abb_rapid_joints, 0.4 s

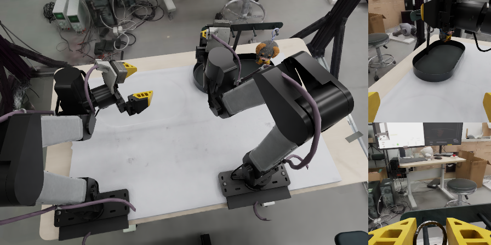R joints 20 89 24 68 32 -2, 395 -180 198, 98 -21 4, -21 -98 0, 25. L joints -7 82 21 49 60 10, 290 49 158, 38 -92 -12, -92 -39 2, 93. Camera -124 -2 696, 44 -8 -89, -17 -99 0
T_ROB_R: MoveAbsJ [19.8,89.1,24.0,68.4,32.3,-2.2], vmax, fine, tool0;
T_ROB_R: g_MoveTo 25.1;
T_ROB_L: MoveAbsJ [-7.4,82.4,21.0,48.8,59.6,9.7], vmax, fine, tool0;
T_ROB_L: g_MoveTo 93.1;

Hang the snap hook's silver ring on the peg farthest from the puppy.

T_ROB_R: MoveAbsJ [19.3,90.3,24.4,68.0,30.8,-1.9], vmax, fine, tool0;
T_ROB_R: g_MoveTo 14.1;
T_ROB_L: g_MoveTo 93.9;
